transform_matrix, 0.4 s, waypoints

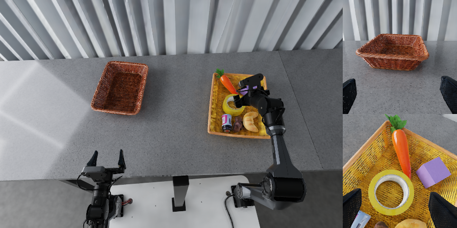R 377 -322 197, 69 4 -72, 22 -96 15, 77. L 184 277 124, 100 -7 -6, -6 -100 2, 100. Camera -103 17 955, 48 -2 -88, -8 -100 -2
right matrix: 0.686 0.219 0.694 0.377 0.265 -0.963 0.042 -0.322 0.677 0.155 -0.719 0.197; gripper: 0.077
left matrix: 0.057 -0.064 0.996 0.184 0.013 -0.998 -0.065 0.277 0.998 0.017 -0.056 0.124; gripper: 0.100

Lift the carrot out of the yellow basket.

right matrix: 0.695 0.425 0.580 0.467 0.435 -0.891 0.130 -0.328 0.572 0.162 -0.804 0.190; gripper: 0.068
